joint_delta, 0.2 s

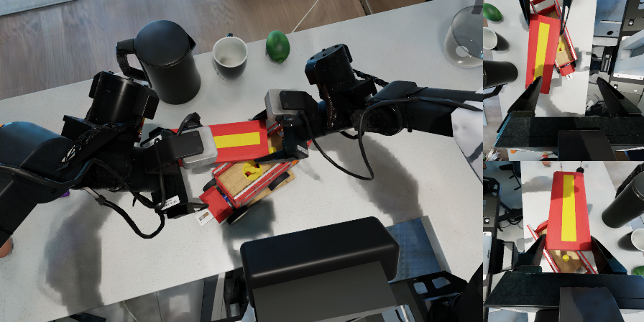R joints 31 109 -79 10 34 -42, 359 -19 246, 7 80 -60, 99 -14 -7, 76. L joints -37 96 -97 58 -12 48, 293 103 323, 4 -51 -86, -99 -11 2, 95. Camera 169 52 816, 26 -5 -96, -18 -98 0

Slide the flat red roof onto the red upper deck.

R531489509502527475459 L500500500500500500501
